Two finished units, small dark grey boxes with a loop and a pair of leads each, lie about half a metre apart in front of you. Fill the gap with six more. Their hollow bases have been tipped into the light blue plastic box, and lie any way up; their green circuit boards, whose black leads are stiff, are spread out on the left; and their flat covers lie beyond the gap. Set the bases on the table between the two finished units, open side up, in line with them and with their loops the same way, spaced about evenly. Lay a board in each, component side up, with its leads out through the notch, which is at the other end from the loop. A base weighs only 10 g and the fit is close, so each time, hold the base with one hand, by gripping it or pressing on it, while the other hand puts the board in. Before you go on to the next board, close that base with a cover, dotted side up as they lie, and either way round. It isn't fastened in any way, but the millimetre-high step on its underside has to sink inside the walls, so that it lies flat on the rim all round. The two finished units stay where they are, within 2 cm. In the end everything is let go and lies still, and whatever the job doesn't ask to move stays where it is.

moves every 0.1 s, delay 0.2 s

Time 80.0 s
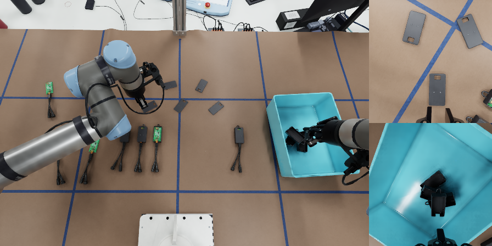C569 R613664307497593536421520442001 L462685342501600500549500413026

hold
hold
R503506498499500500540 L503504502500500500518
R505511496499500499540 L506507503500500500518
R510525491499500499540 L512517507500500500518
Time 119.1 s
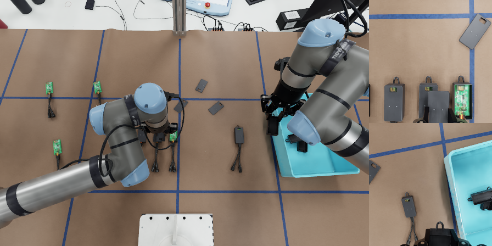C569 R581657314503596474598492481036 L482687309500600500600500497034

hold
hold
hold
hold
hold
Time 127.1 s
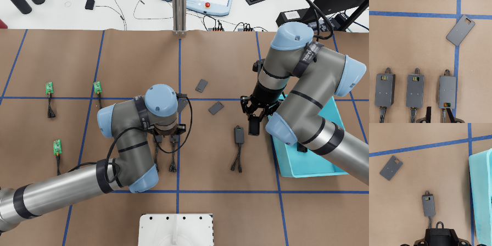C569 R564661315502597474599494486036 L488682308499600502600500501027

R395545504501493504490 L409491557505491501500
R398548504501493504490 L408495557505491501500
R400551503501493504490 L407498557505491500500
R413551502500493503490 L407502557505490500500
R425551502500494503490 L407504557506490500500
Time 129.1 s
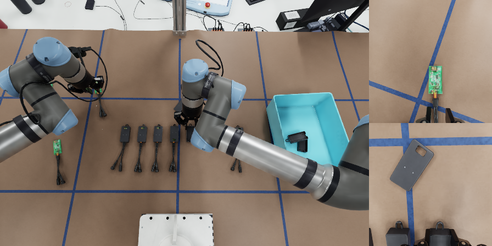C569 R511696319499597475600501499036 L411684357495598517596500529027

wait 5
R500500500500500500514 L500505501
R500500500500500500513 L500511501
R500500500500500500513 L500522501
R500500500500500500513 L501532500
R500500500500500500510 L502533499
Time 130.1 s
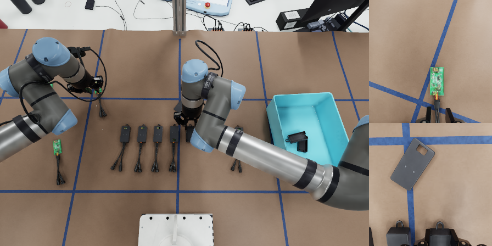C569 R511696318499597475600501499037 L410685357495598517595500530027

L502531499
R500495500 L502525499
R500491500 L503519499
R500477499501500500500 L503513499
R500464497503500500500 L503508499
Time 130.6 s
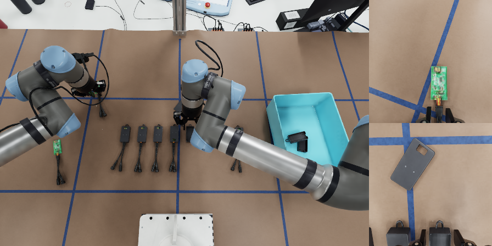C569 R511696318499597475600501499049 L409694358495598517595500530027

R502463490510501499500 L503505499
R503466483517501499500 L503503498
R503474479520501499500 L503502498
R502481476521501499500 L502501499
R502487481517501499500
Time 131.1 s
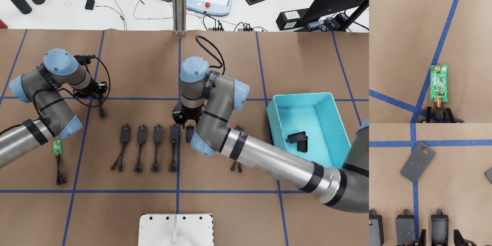C569 R511687316499598482600501499049 L409696357495598517596500530027

R502491485513501500500
R501495490508501500500
R501497494505501500500
R501499497
R501499498
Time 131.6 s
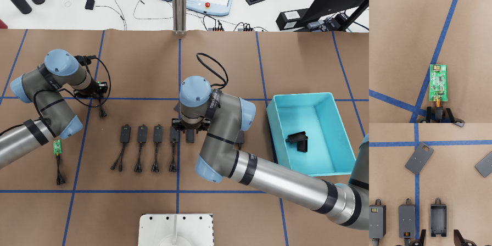C569 R511683311500600498600500498049 L410697357495598517596500530027

hold
hold
hold
hold
hold
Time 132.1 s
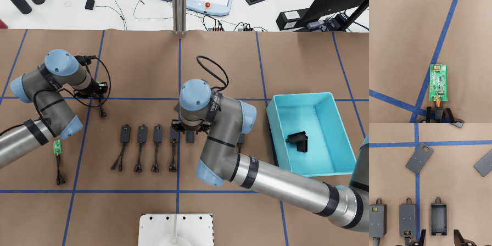C569 R511683310500600500600500497049 L410697357495598517596500530027

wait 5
R500502503499498503460 L500500500500499500472
R499503506499496505460 L500500500500499500472
R498506513498490513460 L500500500500499500472
R499509520497486519490
R498512526495481525467 L500500500500500500486
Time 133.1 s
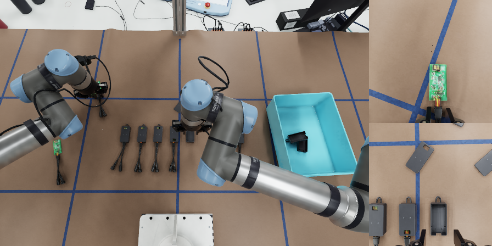C569 R511683311498600500600502499041 L410696357495598517595500530020

R498513529495478529482 L500500500500500500488
R498514531494476531492 L500494500500500500488
R499513532494476532492 L500488500500500500488
R500517528495479528500 L501471499
R501521523496482524500 L500457499
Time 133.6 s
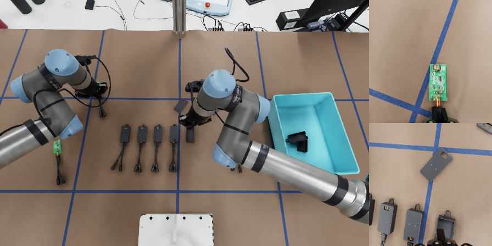C569 R509687318474596492595527517001 L410696357495598517595500530012

R501521516498488517500 L518454488500502500490
R501521510499492511500 L537457477500504500490
R501517506500496506500 L558467464500506500490
R500513504500498503500 L573477454500508500490
R500510503 L583484448500509500490
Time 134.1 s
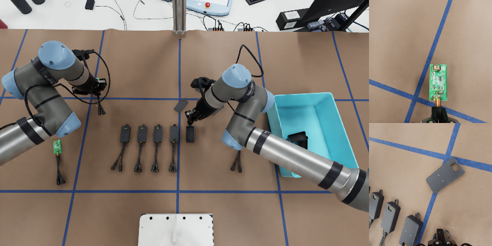C569 R510693324455588483582548530000 L414686355495598517596500529012

R499507502 L589488445500509500490
R499504501 L591492443500509500490
R499503501 L592495443500509500490
R499502500 L592499442500510500490
R499502500 L593501442500510500490
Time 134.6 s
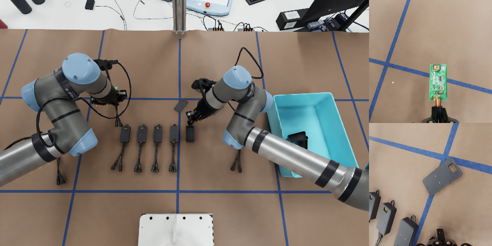C569 R510696324453587482581550531000 L438681339497599517598500521012

R500502500 L593505442500510500490
R500502500 L593507443500510500490
R500502500 L592510443500509500490
R500502500 L591513444500509500490
R500502500 L585514447500509500490
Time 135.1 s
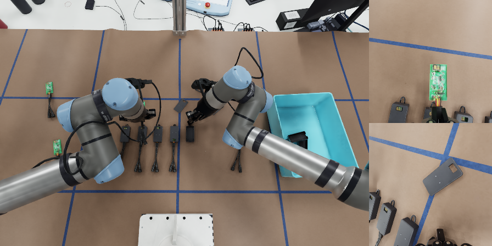C569 R510696324453587482581550531000 L466682321498599517599500511012

R500502500 L580514450501508500490
R500502500 L569512457501507500490
L559511463501506500490
L544508473500505500490
L533506480500503500490
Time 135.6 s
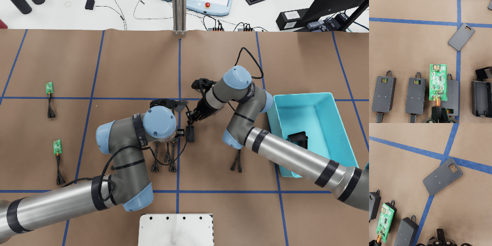C569 R510696324453587482581550531000 L491685306500599517600500502012

L520504488
L512503493
L506502497
L503501499
hold
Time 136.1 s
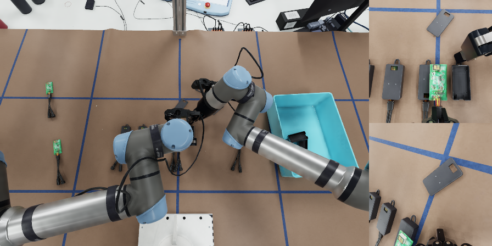C569 R510696324453587482581550531000 L500687299501599517600500499012

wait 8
L504500500500500498490
L508501501501500496490
L518501502501501490490
L527502503502501486490
L531503503502501483490
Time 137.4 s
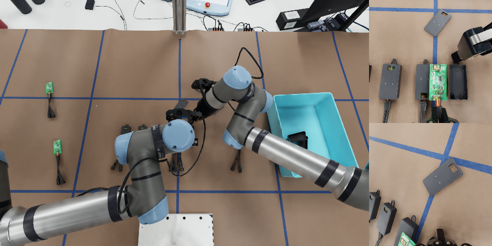C569 R510696324453587482581550531000 L502687300502598518600498498012

L533504503502500482490
L525506501502500486490
L517507500501500490490
L509508499501500494490
L503507499
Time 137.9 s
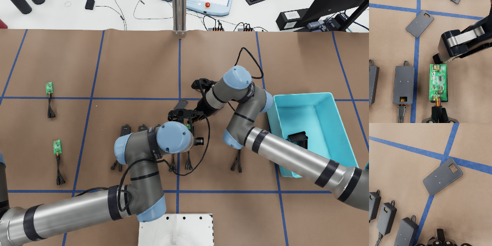C569 R510696324453587482581550531000 L511688300518597519598483498012

L500507498
L498506498
L498506498
L498506499
L498506499
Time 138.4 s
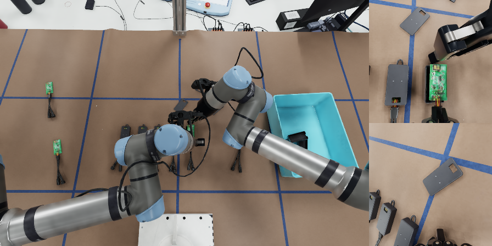C569 R510696324453587482581550531000 L512690300521596520598479497012

L498505499
L497505499
L497505499
L497505498
L498505498
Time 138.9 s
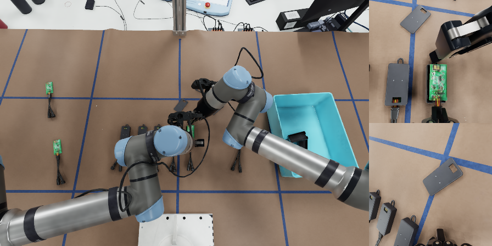C569 R510696324453587482581550531000 L512691300522596520598479497012

L498505498
L498505499
L498505499499500500490
L498505499
L498504499497500500490
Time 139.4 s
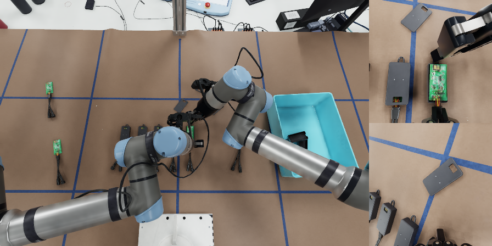C569 R510696324453587482581550531000 L511692300522596520598479497012

L498503499496500500490
L498502500495500501490
L499501502494500502490
L500501502494500506490
L500501502495500510490
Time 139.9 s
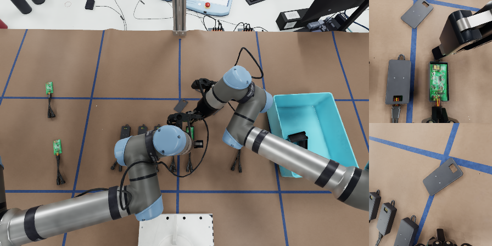C569 R510696324453587482581550531000 L511693299521596517598479498012

L500501502497500509490
L500500502498500507490
L499500502499500504490
hold
hold
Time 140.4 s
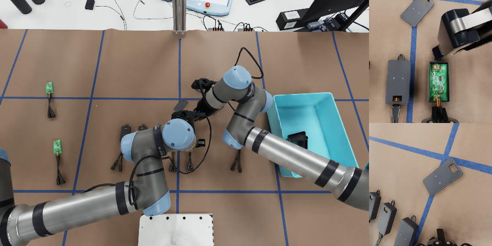C569 R510696324453587482581550531000 L511694299514598513599486498012

hold
R500502500
hold
R500502500
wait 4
L500500500500499500514
L500500500500499500514
L500500500500499500514
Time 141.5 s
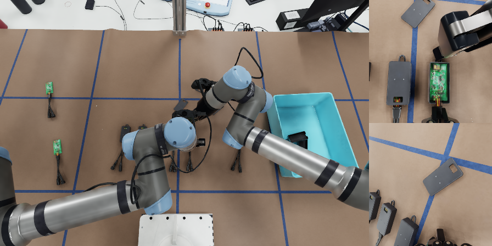C569 R510696324453587482581550531000 L511694299513598512599487498012

L500500500500500500514
L501500499500500500507
hold
R504497502 L501494499
R507492504 L501488499
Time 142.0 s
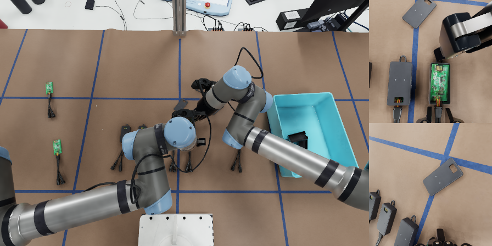C569 R510696324453587482581550531000 L511694300513598513599487499026

R522481508 L500471502500502501500
R536471512 L499456506500504501500
R555460516 L492456529498514504500
R571454518500499500500 L485461551497523506500
R584451514503494499500 L479475572496531508500
R592450509505489498500 L474487585495537509500
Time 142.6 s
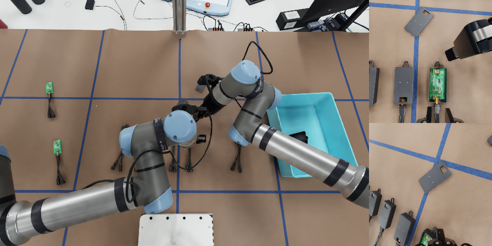C569 R517691327454587482581550531000 L510686302511599512599489495026

R596451498509481496500 L473499586495537509500
R598453489513474495500 L474506583494537509500
R599454481515468494500 L477509572495532507500
R599455475517465493500 L481510561495528506500
R600458473518462492500 L486508546496521504500
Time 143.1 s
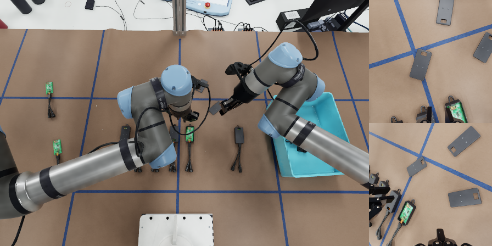C569 R544676328459589482577545545000 L503682326505600504592498461026

R601460472518461492500 L490507534497516503500
R603468473517460491500 L494504521498510502500
R605475475517458491500 L498502512499506501500
R607487478515458490500 L500501506500503500500
R608498481513457490500 L501500502
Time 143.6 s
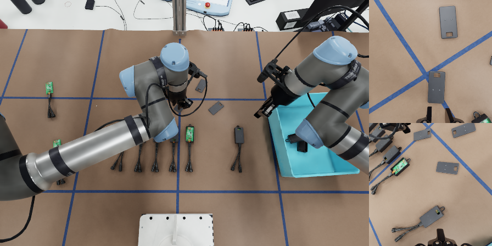C569 R574665320473595485555528578000 L498685340500600500582500443026

R608510484512457490500
R607518486510458489500
R601522488509460490500
R595524490508463490500
R581521492507468491500
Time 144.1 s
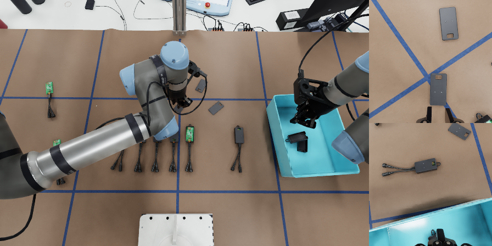C569 R606665314489599490518512598000 L498685341500600500581500442026

R570519493506473492500
R553515495504479494500
R539511497503485496500
R525507498502490497500
R515504500501494499500
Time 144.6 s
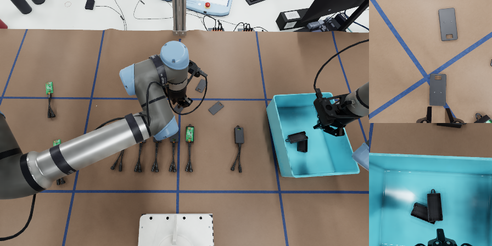C569 R630671311500600495486505599000 L498685341500600500581500441026

R508502500501497499500
R504501501
R503500501
hold
hold
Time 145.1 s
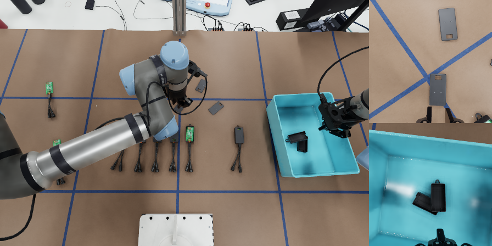C569 R634673310502600496480504598001 L498685341500600500581500441026

hold
hold
R496504500500500498540 L502504503500500500518
R492508499500500495540 L505508506500500500518
R481520497499501487540 L509517511500500500518
R471530495498501481540 L515524515500501500518
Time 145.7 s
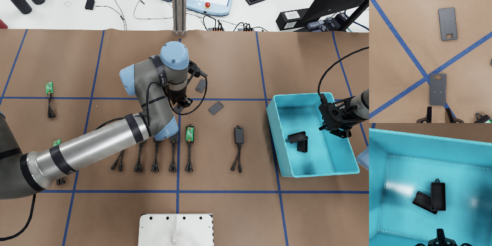C569 R635673310503600497480504598001 L498685341500600500581500441026

R467537494498501478534 L513528513
R467540494498501477519 L510529510
R476538494499500482509 L506524507
R486534495499500488509 L504519504
R494527496499500493500 L503514502
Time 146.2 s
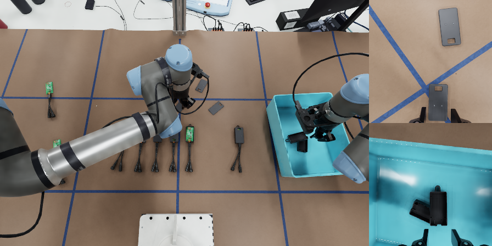C569 R628681310520598495482509598045 L501692344500600500581500441043

R498520497500500497500 L502510501
R501516498 L502506501
R501513499 L502503501
R501510499 L502501501
R501508499 L502500501
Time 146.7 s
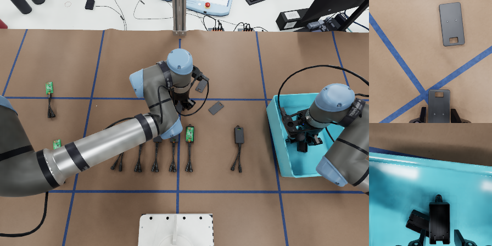C569 R626689309528596494483511598050 L501697345500600500580500441043

R501506499 L502499501
R500504499
R500503499
R500502499
hold
